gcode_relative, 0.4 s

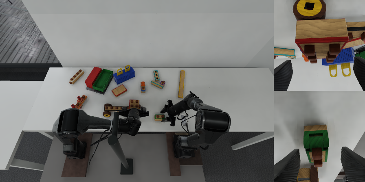R 180 -207 48, -2 51 -86, -100 1 3, 57. L 200 -25 123, 73 0 -68, 1 100 1, 83. Camera -175 -37 889, 54 0 -84, 0 -100 0

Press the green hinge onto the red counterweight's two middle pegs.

T1 G91 G1 X-0.5 Y9.7 Z-16.2 A0.0 B-0.1 C0.2 S55.8
T2 G91 G1 X0.0 Y0.0 Z0.0 A0.0 B0.0 C0.0 S83.3
